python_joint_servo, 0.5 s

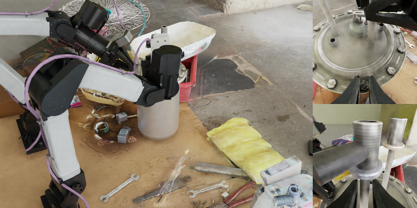R joints 10 88 53 28 -64 -8, 358 29 298, 26 96 -5, 97 -26 4, 17. L joints -6 58 49 -28 25 17, 303 82 251, 67 -51 -54, -60 -80 0, 11. Camera -86 -905 859, 35 74 -58, 90 -44 0
right.servo_j([0.181, 1.530, 0.932, 0.483, -1.124, -0.145])
right.gripper.move(0.017)
left.servo_j([-0.113, 1.014, 0.861, -0.488, 0.439, 0.305])
left.gripper.move(0.011)

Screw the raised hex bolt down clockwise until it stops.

right.servo_j([0.192, 1.536, 0.941, 0.472, -1.139, -0.161])
right.gripper.move(0.000)
left.servo_j([0.071, 1.265, 1.089, -0.818, 0.926, 0.904])
left.gripper.move(0.000)
